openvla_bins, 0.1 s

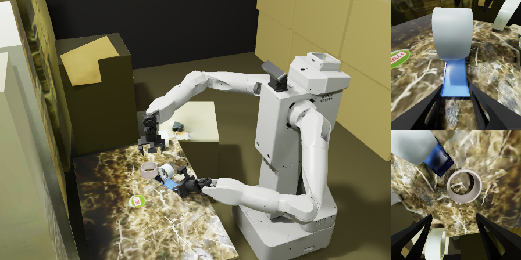R -221 118 1963, 0 81 58, -99 8 -12, 89. L -87 278 1878, -67 11 74, 63 -44 64, 54. Base. Camera 1307, 0 -83 -56

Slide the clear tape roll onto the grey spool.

129 115 135 127 128 128 255 128 128 128 128 128 128 137 128 128 128
